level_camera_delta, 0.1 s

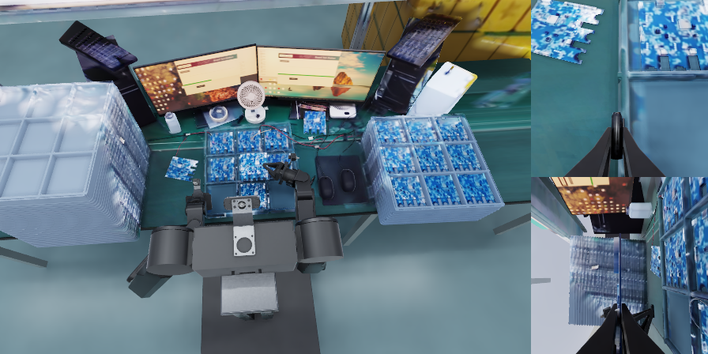R -10 1097 616, -90 0 44, 0 100 -1, 3. L -291 1189 516, -9 73 68, 100 5 8, 10. Camera 1250, -1 89 46, 100 1 0

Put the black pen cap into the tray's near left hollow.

R500500500500500500497 L560507483500498495490
